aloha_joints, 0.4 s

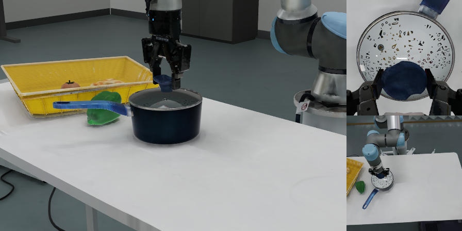R joints 121 -105 -102 -63 90 2, 547 171 126, 0 0 -100, 47 -88 0, 63. Camera 835 1411 479, -23 -92 -32, -97 24 -1
[2.110, -1.829, -1.787, -1.102, 1.569, 0.043, 0.71]

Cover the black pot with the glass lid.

[2.110, -1.829, -1.788, -1.101, 1.569, 0.043, 0.98]
